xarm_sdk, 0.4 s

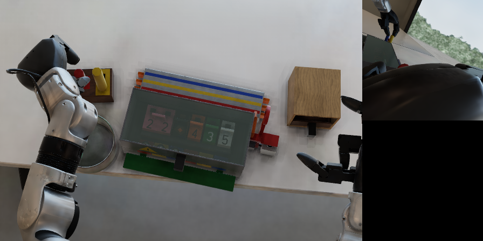R 315 -190 164, 54 84 11, 72 -52 47, 95, tips -32 21 133, -36 130 126, -56 38 53. L 410 218 107, 27 -50 -82, 86 51 -2, 32, tips 29 63 128, 31 102 125, 58 42 50. Camera 44 21 1020, 30 2 -95, 5 -100 0
right.set_servo_cartesian([315.1, -190.0, 164.0, 77.1, -61.2, 158.8])
right.set_gripper_position(850)
right.move_thumb(-32.4, 21.1, 132.7)
right.move_index(-36.5, 129.5, 126.1)
right.move_middle(-56.1, 38.3, 52.9)
left.set_servo_cartesian([410.0, 217.7, 106.6, -178.3, 34.5, 121.4])
left.set_gripper_position(277)
left.move_thumb(29.3, 63.2, 128.0)
left.move_index(30.9, 102.0, 125.4)
left.move_middle(58.3, 42.4, 50.4)

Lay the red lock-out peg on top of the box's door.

left.set_servo_cartesian([412.4, 221.7, 111.3, -178.7, 33.8, 121.9])
left.set_gripper_position(245)
left.move_thumb(29.3, 62.9, 128.1)
